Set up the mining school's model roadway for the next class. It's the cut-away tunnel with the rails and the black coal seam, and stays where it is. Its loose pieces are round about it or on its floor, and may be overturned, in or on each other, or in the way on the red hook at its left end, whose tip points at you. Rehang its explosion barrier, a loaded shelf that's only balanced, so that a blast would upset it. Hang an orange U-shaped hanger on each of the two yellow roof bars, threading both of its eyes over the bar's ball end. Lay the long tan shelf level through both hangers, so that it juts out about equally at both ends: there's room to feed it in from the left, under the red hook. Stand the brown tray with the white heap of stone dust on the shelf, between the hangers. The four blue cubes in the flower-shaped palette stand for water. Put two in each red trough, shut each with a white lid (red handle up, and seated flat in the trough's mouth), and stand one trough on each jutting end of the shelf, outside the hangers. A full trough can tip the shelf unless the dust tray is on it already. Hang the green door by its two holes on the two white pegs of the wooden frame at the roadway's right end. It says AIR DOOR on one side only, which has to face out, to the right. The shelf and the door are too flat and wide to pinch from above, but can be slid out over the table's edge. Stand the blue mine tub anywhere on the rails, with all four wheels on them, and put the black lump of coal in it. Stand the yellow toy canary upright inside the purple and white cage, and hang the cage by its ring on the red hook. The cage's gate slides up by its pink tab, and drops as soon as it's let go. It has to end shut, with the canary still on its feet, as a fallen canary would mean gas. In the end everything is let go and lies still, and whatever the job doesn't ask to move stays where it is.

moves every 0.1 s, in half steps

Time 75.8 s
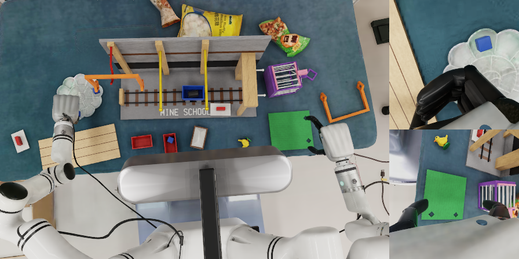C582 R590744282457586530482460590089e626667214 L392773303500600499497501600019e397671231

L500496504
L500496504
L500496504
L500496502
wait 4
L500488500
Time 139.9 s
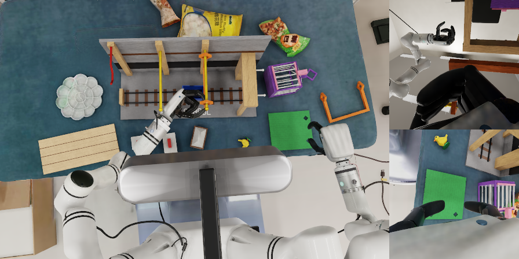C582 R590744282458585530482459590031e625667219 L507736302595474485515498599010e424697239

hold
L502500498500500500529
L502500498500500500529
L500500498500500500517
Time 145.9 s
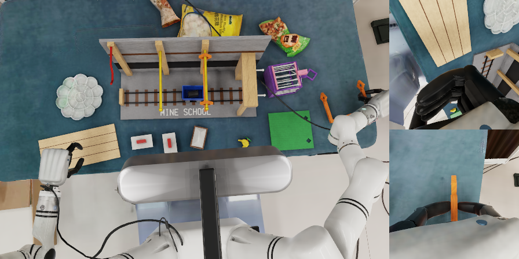C582 R652773325480578559595501532009e605691244 L408746264546581536500460592028e384669195

R509434495
R508456497
R508486497
R500504496
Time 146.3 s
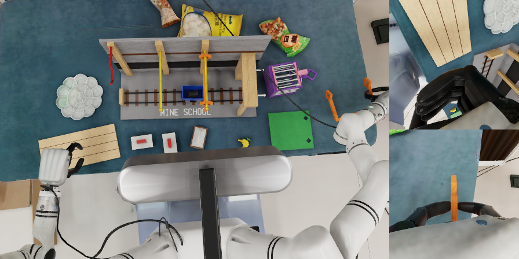C582 R653766325481578560595500531009e609685242 L408746264546581536499460592028e384669195

hold
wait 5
R486498499504500502495 L516500501496502498500
R470496497508498503495 L530502505494504495500
R440492493518496506495 L559502509489512491500
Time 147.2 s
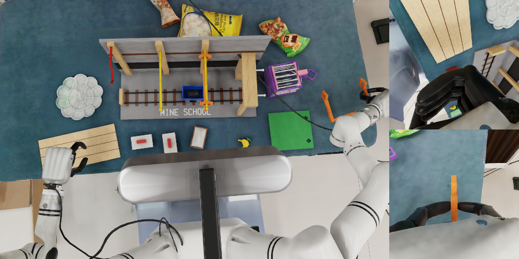C582 R647766324478574563595501532009e610686240 L413746265550581532500463593028e384669197

R421488487523496508495 L583504512483516486500
R400486477527494513495 L605504514479518484500
R388482472531492515495 L617504513478520482500
R387480464531488517495 L623500511476522480500
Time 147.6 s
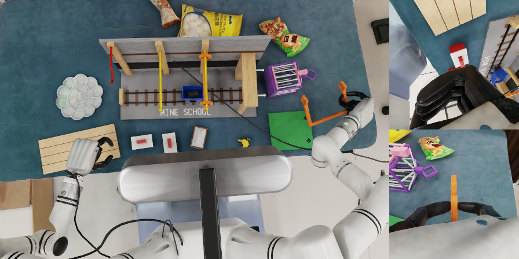C582 R626763319467556576593504536009e613689232 L435746267563577514508476597028e385665207

R387476462531486517495 L621498513476520482500
R389470458530484521495 L621494511478520482500
R387468458532482525495 L626494507478522482500
R396462454530480527495 L628492504476522482500
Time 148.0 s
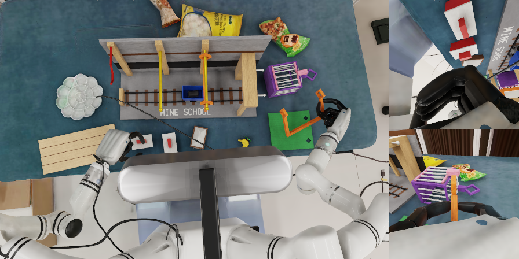C582 R603756311451530582587510548009e614695221 L459746270573568492519491598028e389664219

R394460452528476529495 L628490502476520482500
R402456455525476530495 L627488500478520482500
R402456455523474532495 L627486498478520482500
R407452457521472532495 L627482494477520484500
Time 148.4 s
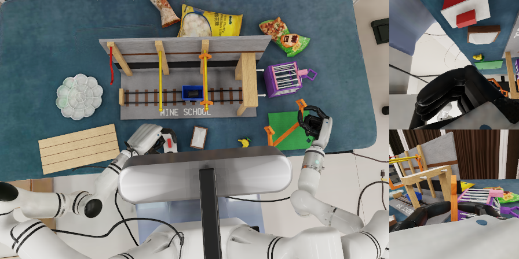C582 R583747302434501575574519565009e616696211 L484743270579555472531504595028e398663233

R409452460519472532495 L627480492477520484500
R415456466515474530495 L627478490477518486500
R419462468514476527495 L625478489477518488500
R442472477510482519495 L626474487477518488500
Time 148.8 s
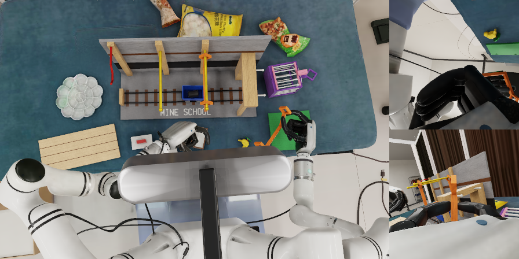C582 R566738296425477562557525578009e616696207 L510738269580540455542516589028e411663246

R459484484505488511495 L623472489479516488500
R480494494502494504495 L611472492483514490500
R490498497 L599474495485514493500
R496500498 L571482496488510495500
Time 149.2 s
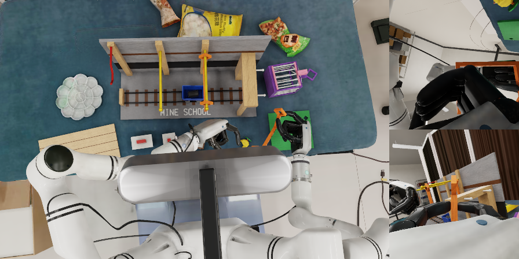C582 R563737294423474559553526581009e616696207 L531733269578529444551523583028e425661253

R496500498 L547488496492506497500
R496500500 L520496496
R496498500 L508498497
L500500496
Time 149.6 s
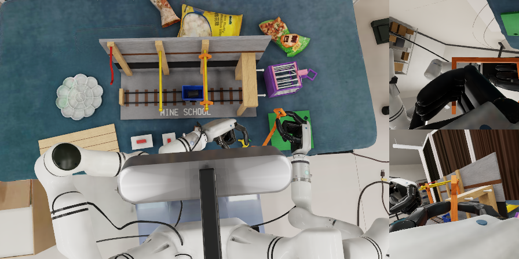C582 R563736294423474559553526581009e616696207 L535732269577526442552525581028e429661255

L500500496
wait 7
L515506487
L528510476500502498500
L524510478
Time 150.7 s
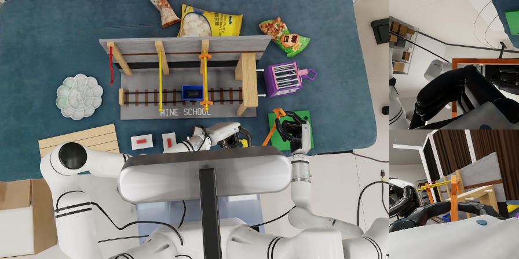C582 R563736294423474559553526581009e616696207 L538733266577526441553525581028e432661255

L520510484
L519508488
L520508484
L517508488
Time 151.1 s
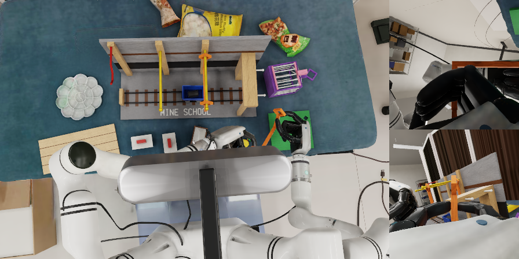C582 R563736294423474559553526581009e616696207 L542734263577526441554525581028e436663256

L513506489
L511506491
L511506493
L511506491
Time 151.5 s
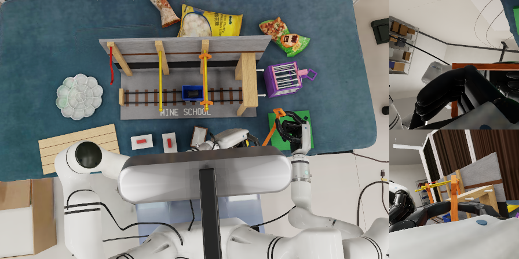C582 R563736294423474559553526581009e616696207 L544735262577525441554525581028e438664256

L509506493
L507504495
L502504498
L500502500502500500469
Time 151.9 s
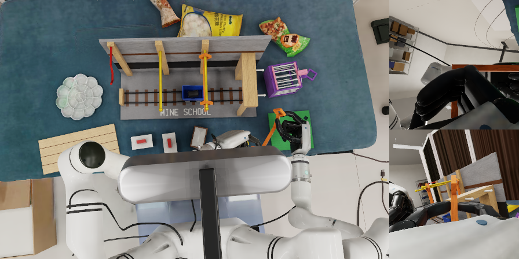C582 R563736294423474559553526581009e616696207 L545735261577526441554525581019e440664256

L500502500502500500469
L500502500500500500495
L500502500500500500495
L500502500500500500495
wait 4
R500500500500500500529
R500500500500500500529
